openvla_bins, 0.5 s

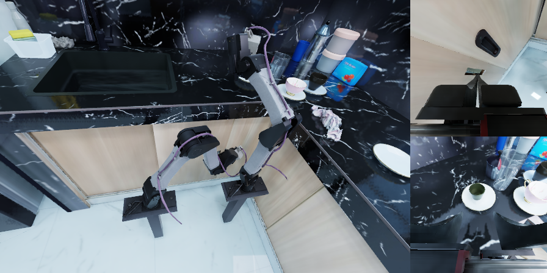R 187 -302 776, 44 -42 79, 88 39 -28, 80. L 91 118 1022, 22 -28 93, 54 83 13, 0. Camera 416, 11 -68 -72

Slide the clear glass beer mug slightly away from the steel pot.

128 128 128 128 128 128 235 124 135 121 128 128 128 0
